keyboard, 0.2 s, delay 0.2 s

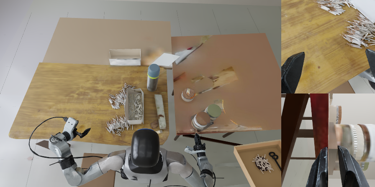R 353 1087 275, -10 2 100, 0 -100 2, 12. L -313 920 285, 45 60 66, 85 -6 -52, 82. Camera 1093, 0 89 47, 100 0 0

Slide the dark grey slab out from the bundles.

R> a7 r1 s9 x12
